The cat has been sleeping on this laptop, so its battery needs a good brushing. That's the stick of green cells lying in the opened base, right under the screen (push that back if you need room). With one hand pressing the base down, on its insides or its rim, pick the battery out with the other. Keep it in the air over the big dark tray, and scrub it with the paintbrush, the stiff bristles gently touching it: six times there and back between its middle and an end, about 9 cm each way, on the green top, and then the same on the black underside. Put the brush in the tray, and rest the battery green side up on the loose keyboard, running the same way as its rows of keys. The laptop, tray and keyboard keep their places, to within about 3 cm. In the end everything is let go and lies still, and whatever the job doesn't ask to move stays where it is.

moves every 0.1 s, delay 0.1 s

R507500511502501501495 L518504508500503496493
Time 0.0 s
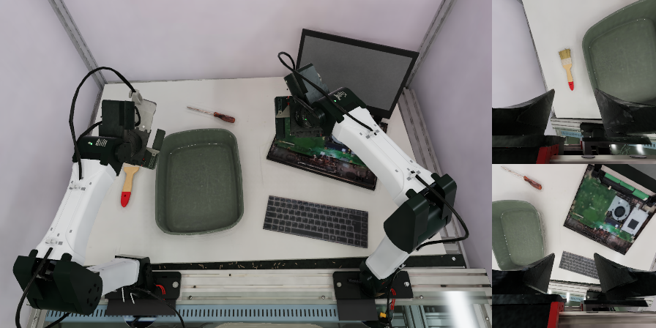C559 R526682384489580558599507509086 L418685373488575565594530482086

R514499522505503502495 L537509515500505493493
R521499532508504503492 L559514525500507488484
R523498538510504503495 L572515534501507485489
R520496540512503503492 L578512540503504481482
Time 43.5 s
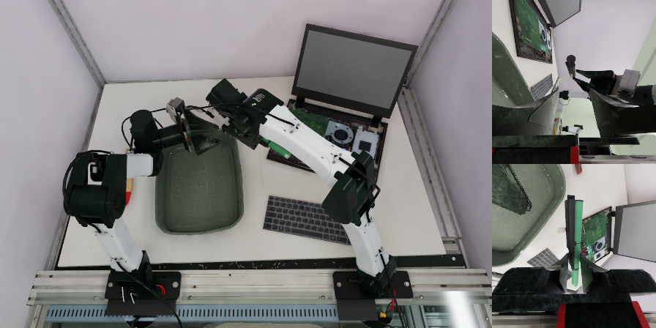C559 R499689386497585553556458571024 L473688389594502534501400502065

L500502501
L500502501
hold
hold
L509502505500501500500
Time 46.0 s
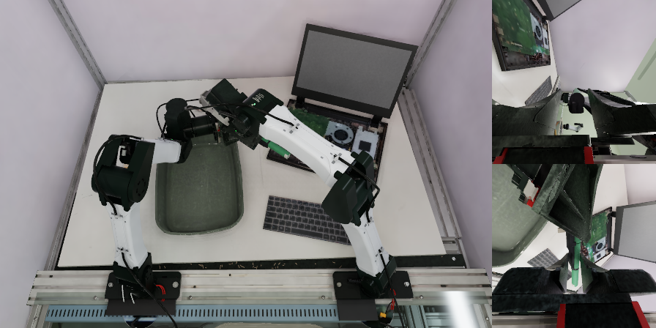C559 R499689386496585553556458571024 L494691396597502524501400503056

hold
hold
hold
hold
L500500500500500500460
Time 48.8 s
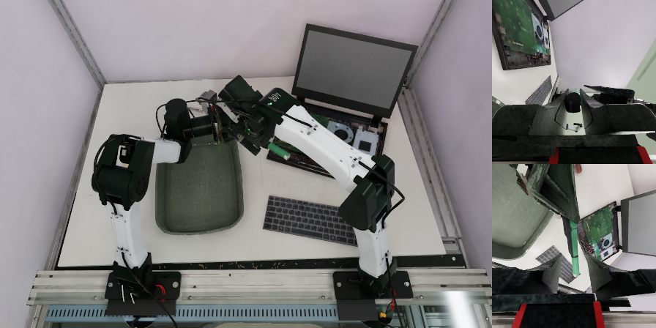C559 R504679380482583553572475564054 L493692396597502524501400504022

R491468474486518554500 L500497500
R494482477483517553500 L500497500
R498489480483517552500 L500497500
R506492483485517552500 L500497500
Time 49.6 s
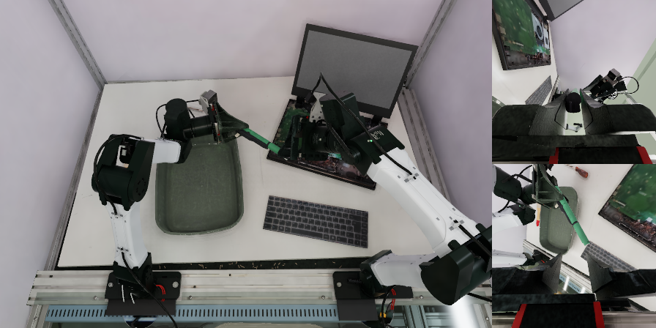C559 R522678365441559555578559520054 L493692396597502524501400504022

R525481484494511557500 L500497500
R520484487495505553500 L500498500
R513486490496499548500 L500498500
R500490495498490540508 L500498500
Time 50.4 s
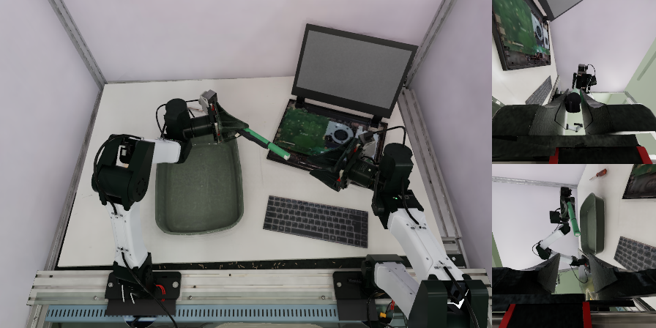C559 R533685362420516558516599496065 L493692396597502524501400503022

R487503502503478515505
R488505501503477513508
R488507500503477511505
R491501496504482508500
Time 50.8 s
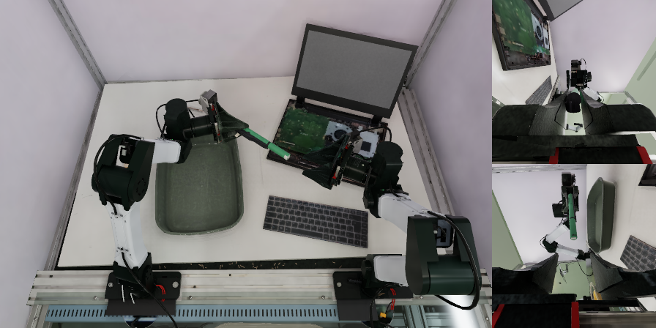C559 R530691365410507544504600492073 L493692396597502524501400503022

R494494494507487505500
R496488493508490503500
R497490494507492502500
R498495496504494501500
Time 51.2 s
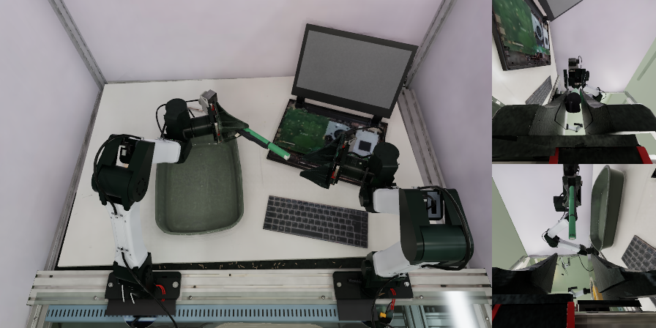C559 R529690364408502538500600496073 L493692396597502524501400503022

R498497497502495500500
R498499499501496500500
R499499500500497500500
R499499502
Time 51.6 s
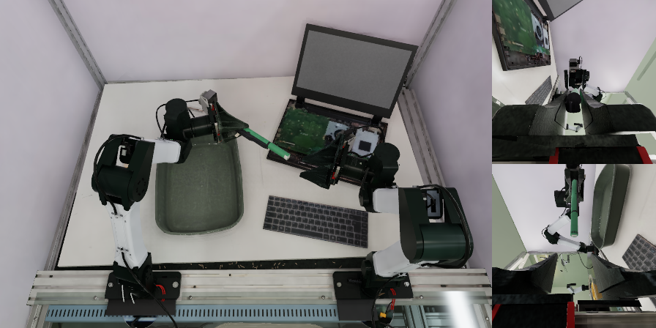C559 R529690363406501534500600497074 L493692396597502524501400503022

R499498503
R499498502
hold
hold
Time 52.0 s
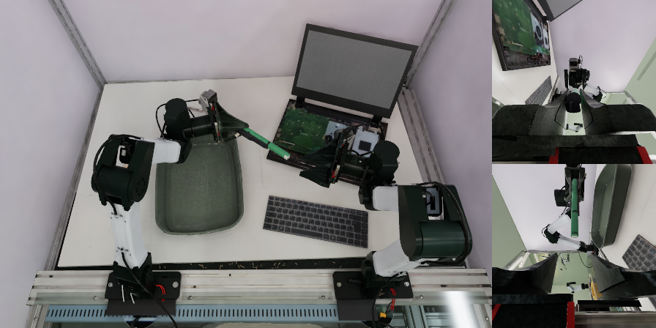C559 R529689364406500533500600498074 L493691396597502524501400503022

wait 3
R491501506499500500500
R481501512498499501500
R471502519496500501493
R468502525495502502493
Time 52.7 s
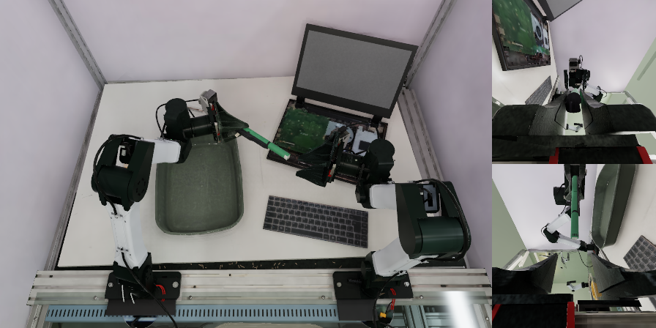C559 R523689365404501529500600496072 L493691396597502524501400503022

R469500527496504502491
R469499529497505502495
R471498528497506502493
R472498527497507503500
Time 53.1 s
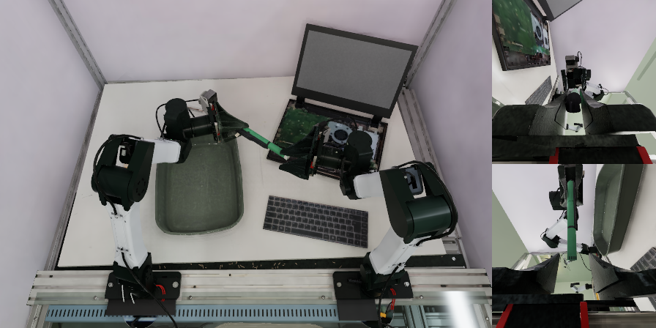C559 R512690372404501529499600491062 L493691396597502524501400503022

R483498520498507502500
R493498514499506502500
R501497509501505501500
R502496507502504501500
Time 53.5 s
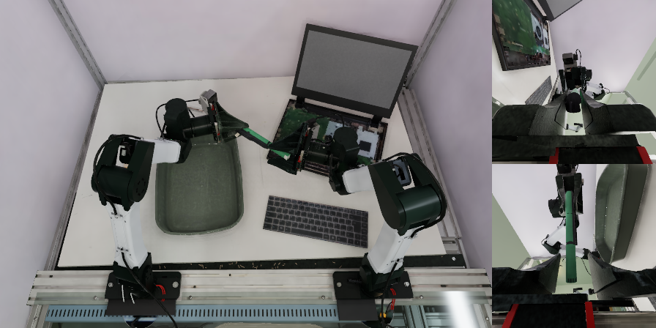C559 R508691375405501532497599488060 L493691396597502524501400503022

R502497506502503501500
R502496505502503501500
R502497504
R502498503
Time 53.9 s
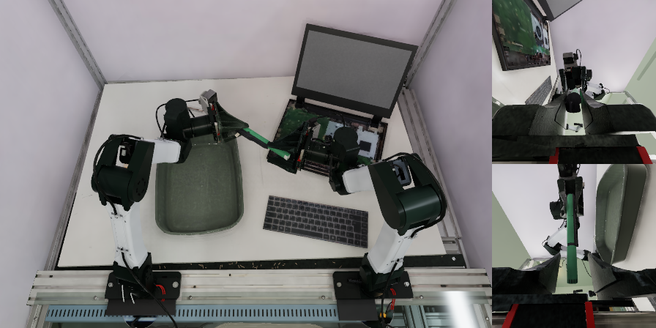C559 R508690376406501533497599489060 L493691396597502524501400503022

R501499502
hold
hold
hold
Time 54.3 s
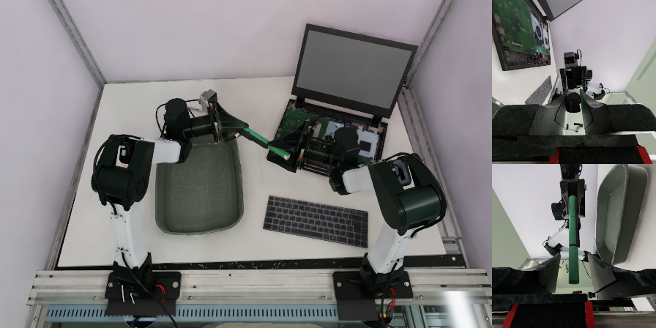C559 R508690376406500534496599490060 L493691396597502524501400503022

hold
R500501500500499500460
R500501500500499500460
R500500500500499500460
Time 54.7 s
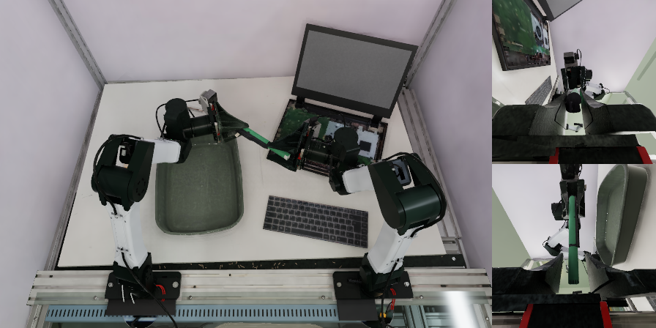C559 R508690377406500534496599490022 L493691396597502525501400503022

R500499499500499500477
R500501498499499500482
R500501498499499500482
R500501498499499500482
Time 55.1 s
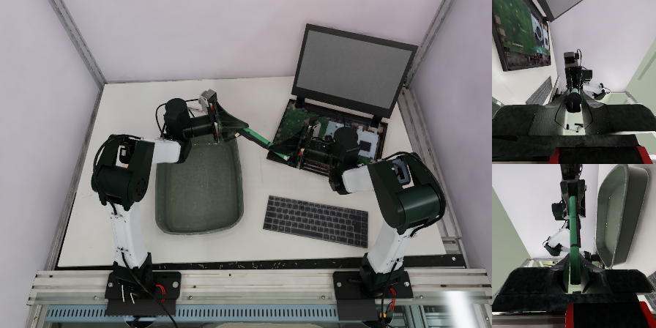C559 R508690377406500534496599490018 L493691397597502525501400503022

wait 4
L500500500500500500538
L500500500500500500538
L500500500500500500535
R500498500 L500502500
R500496500 L500504499
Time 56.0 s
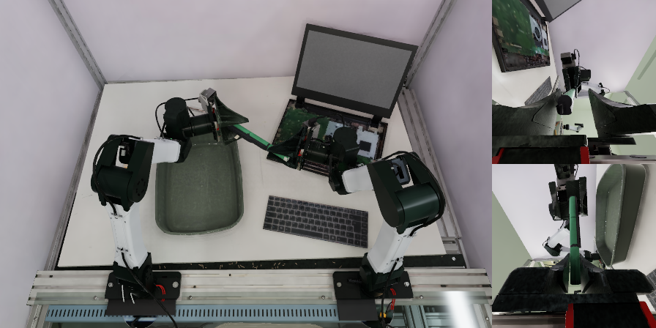C559 R508691376406501533497599487018 L493690397597501525501400502059

R500496501 L500505499
R500496500 L500505499
R501496501 L500504499
R500496500 L500504499
R500496500 L487505508499496500500
R500496500 L475504516499493500500
R501497500 L451504529499487500500
R501497500 L433505537499482500500
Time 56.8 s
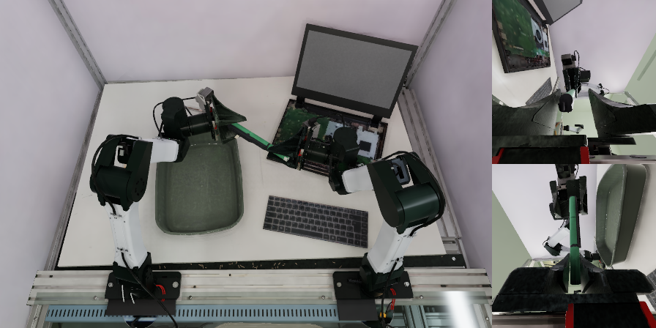C559 R508691376406500533496599488018 L488690400596501530500400502059

R500498500 L423497520503474508500
L423490499507468516500
R495485501516502495490 L431493482506469524500
R489472502532504491490 L437497481505471530500
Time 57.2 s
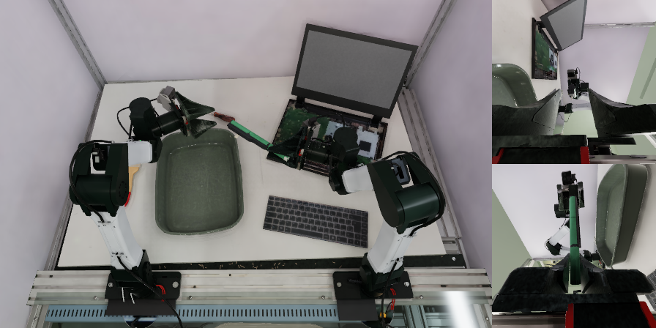C559 R508691376406500533497599490018 L464685404582506557509400498059

R484468506543505487490 L439517488498475532500
R479466509549506484490 L439542489487476533500
R477475513548506482490 L439558487479479534500
R479486515545508480490 L440558484476483535500
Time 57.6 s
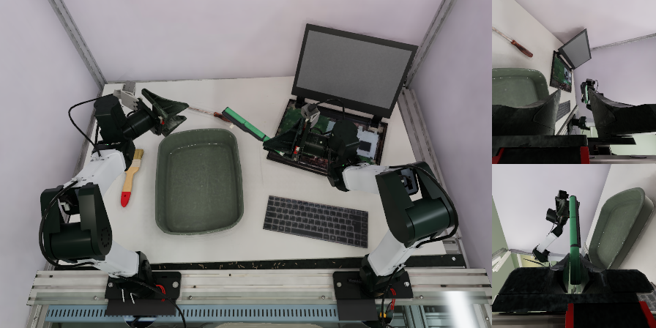C559 R503680377406495535508594533018 L446682401560524576537407499059

R480491517544508479490 L438545481477488537500
R480490517545509478490 L436534478478492539500
R480486517547508478490 L433533472475498542500
R480483517548507477490 L432536466471503544500
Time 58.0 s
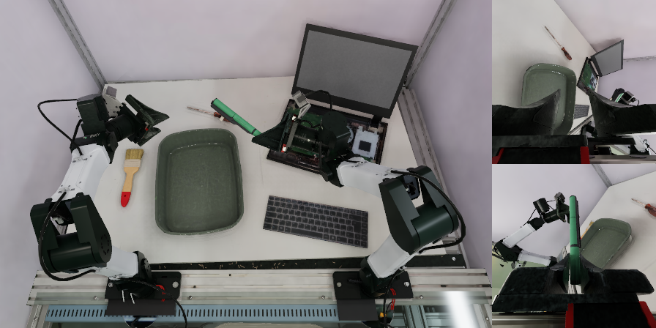C559 R496679380408498538526571566018 L427688399536553577565427520059

R481480516548507477490 L433547462465512545500
R482478516549507477490 L435562460459518544500
R483476515549507477490 L443579456454526540500
R483474514550506477490 L450585452452532537500
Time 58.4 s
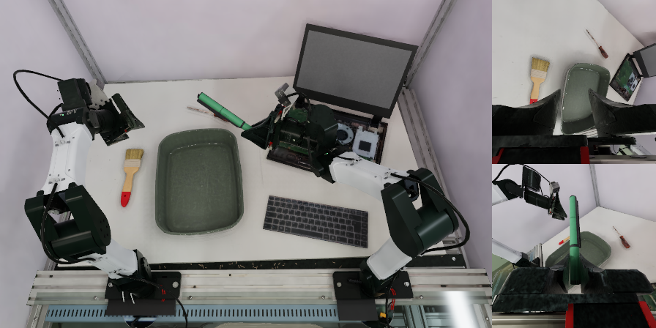C559 R490675383408500540537535586018 L410693395516577562588461526059

R483471515550506477490 L461581456458532529506
R483469514550506477490 L468574463466529522506
R483470514550507477490 L480560473477521514511
R483472514550507477490 L489552481485514508507
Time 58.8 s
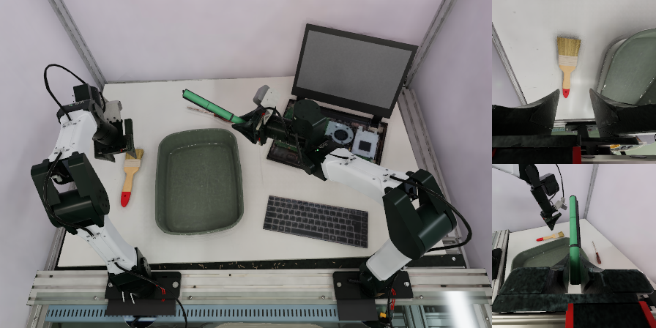C559 R483668386409500542542480589018 L397716386502596527600496507066

R483474515549507476490 L496539485490508503505
R482476516548508475490 L499528490493505501500
R480478518547508474490 L500519493494503500500
R480482517546509473490 L501517493494503500500
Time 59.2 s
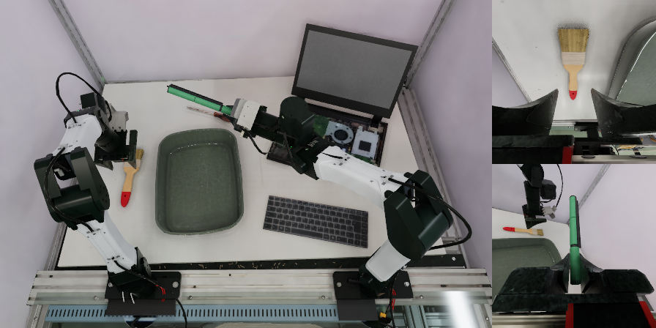C559 R478659388411497545536435567018 L396721384499597524600500502070

R480484517546509472490 L502517491493502499500
R481483516546510472490 L503517490493502499500
R480481516546510472490 L503516490493502498500
R480478515546510472490 L503512491495501499500
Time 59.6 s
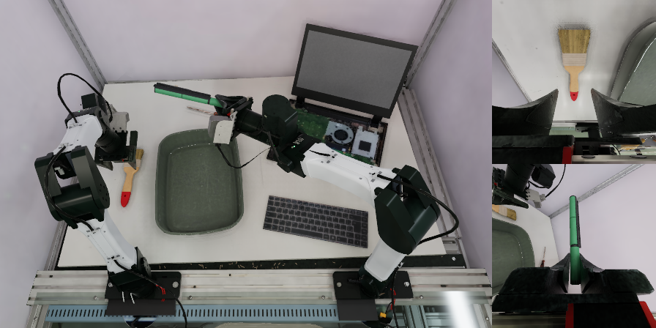C559 R471655392413499550518407531018 L396724383500598521600500501070

R486483512533508479490 L502505495497501499500
R492488508521506487490 L502500497
R497493505511504493490 L501498499
R498495503506503497490 L501498499
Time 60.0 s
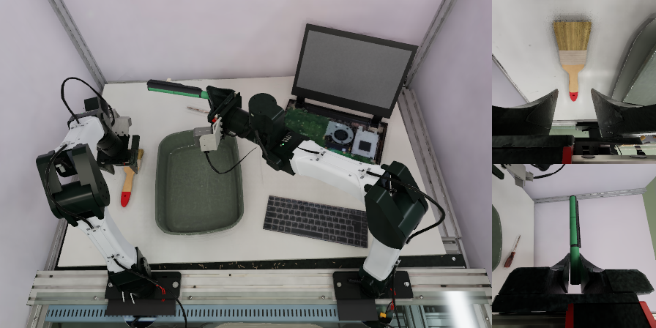C559 R469652394416500554503400504018 L396726382500598519600500500070

R497495502504502498490 L501498499
R496495502
R496496501
R496497500 L500498501
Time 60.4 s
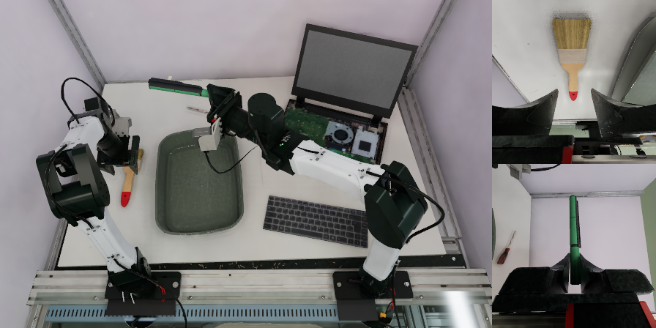C559 R468651395417500555501400501018 L396726381501598518600499500070

R498500500 L500498502
L500498502
L500498503
L500498503
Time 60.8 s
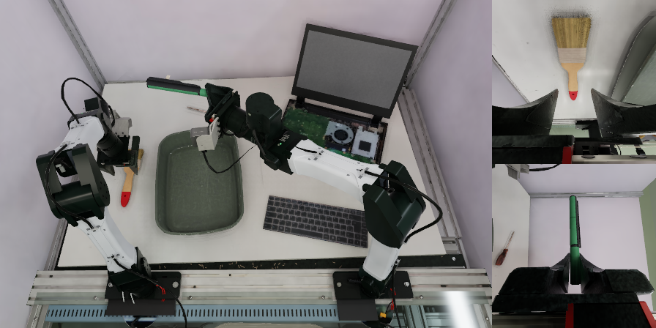C559 R468651395417500555501400501018 L396726381501598518600499500070

L500498503
L500498503
L500499502
hold
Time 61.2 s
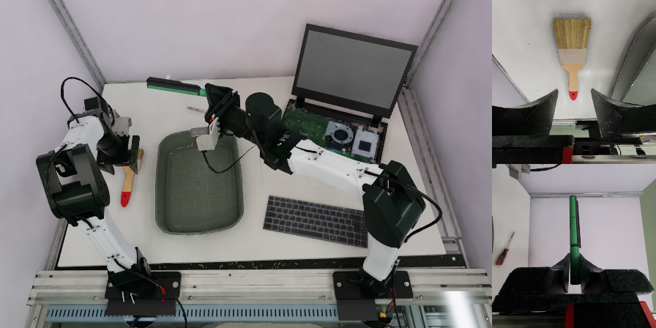C559 R468651395417500555501400501018 L396726382500598518600499500070

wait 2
L500505500
L500511500
L500516500
L499521499
L500526497
L500527496
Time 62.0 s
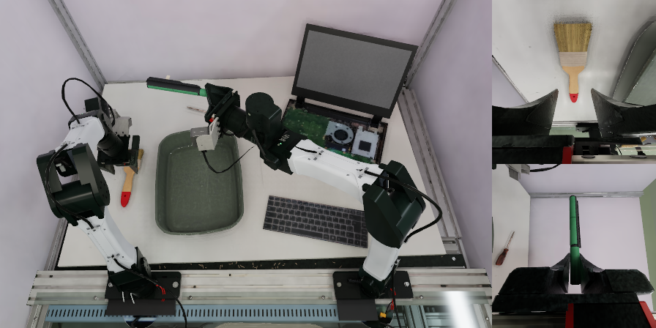C559 R468651395417500555501400501018 L396728382500598519600500500070

L499526497
L499525498
L498525498500501500495
L498525497500501500495
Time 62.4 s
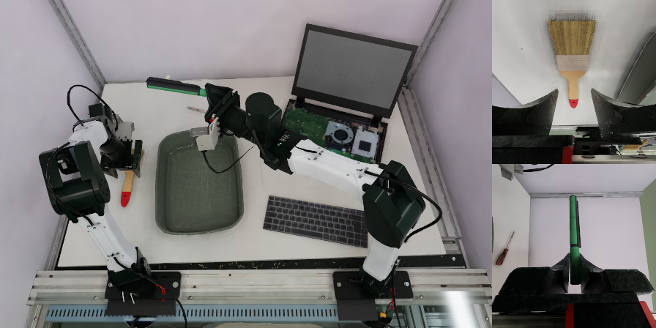C559 R468651395417500555501400501018 L396734382500598519600500500070

L498520497
L498515496
L498510497
L498509496
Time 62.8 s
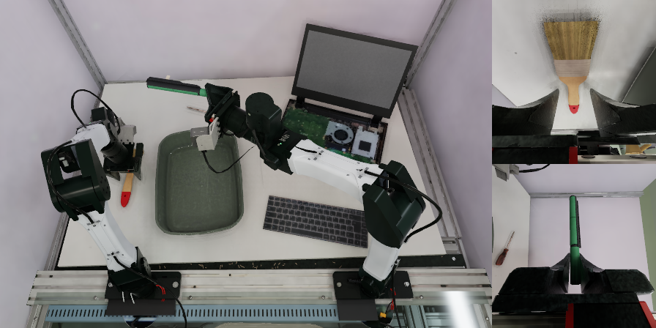C559 R468651395417500555501400501018 L396737383500598519600500499066

L499509495
L499509494
L499507494
L499505496
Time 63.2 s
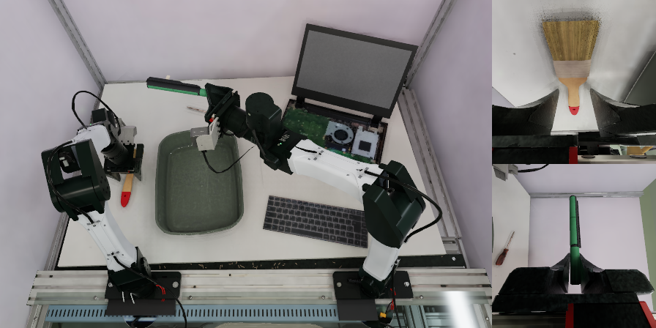C559 R468651395417500555501400501018 L396738382500598519600500499066

L499504497
L499504497
L499504497
L499504497
L499504497
L499504497
L499504497
L499504497
L499504497
L499504497
L499504497500499499460
L499504497500499499460
